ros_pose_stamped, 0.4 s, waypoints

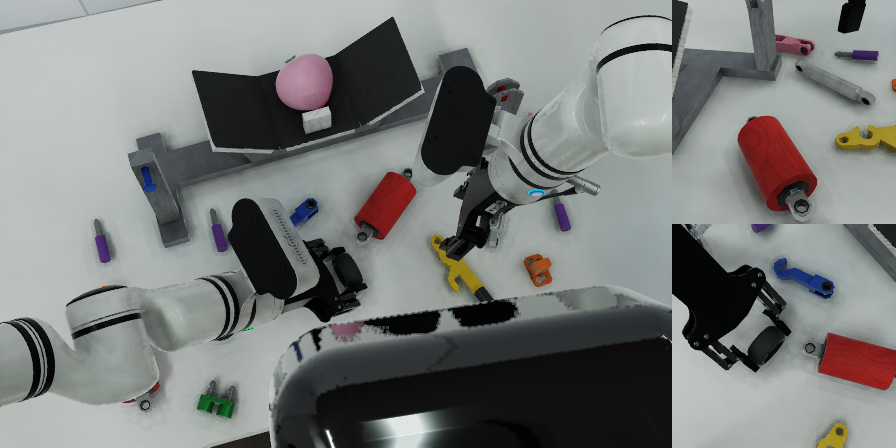R 301 -131 121, 13 22 -97, 85 -52 0, 54. L 303 -8 28, 24 -66 -71, -96 -27 -7, 42. Camera 16 71 922, 36 -9 -93, -24 -97 0
right_pose: {position: {x: 0.3009, y: -0.1308, z: 0.1214}, orientation: {x: -0.864, y: -0.487, z: -0.112, w: 0.061}}
right_gripper: {position: 0.0537}
left_pose: {position: {x: 0.3028, y: -0.0084, z: 0.0275}, orientation: {x: 0.729, y: -0.567, z: 0.325, w: 0.203}}
left_gripper: {position: 0.0416}

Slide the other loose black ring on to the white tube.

right_pose: {position: {x: 0.3010, y: -0.1309, z: 0.1215}, orientation: {x: -0.866, y: -0.484, z: -0.112, w: 0.063}}
right_gripper: {position: 0.0546}
left_pose: {position: {x: 0.2895, y: -0.0057, z: 0.0760}, orientation: {x: 0.701, y: -0.604, z: 0.336, w: 0.176}}
left_gripper: {position: 0.0000}
